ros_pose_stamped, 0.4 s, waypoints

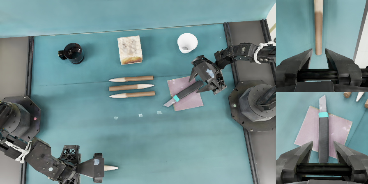R 92 -241 50, -26 51 -82, 88 47 1, 45. L -189 222 56, -2 -3 -100, -100 4 2, 28. Camera -184 -9 965, 28 -1 -96, -7 -100 -1
right_pose: {position: {x: 0.0923, y: -0.2409, z: 0.0498}, orientation: {x: -0.490, y: -0.818, z: -0.159, w: 0.255}}
right_gripper: {position: 0.0449}
left_pose: {position: {x: -0.1889, y: 0.2218, z: 0.0559}, orientation: {x: 0.691, y: -0.722, z: 0.003, w: 0.016}}
left_gripper: {position: 0.0284}

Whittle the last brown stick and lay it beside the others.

right_pose: {position: {x: 0.0923, y: -0.2409, z: 0.0498}, orientation: {x: -0.489, y: -0.819, z: -0.159, w: 0.255}}
right_gripper: {position: 0.0461}
left_pose: {position: {x: -0.1879, y: 0.2271, z: 0.0462}, orientation: {x: 0.685, y: -0.729, z: 0.003, w: 0.002}}
left_gripper: {position: 0.0291}
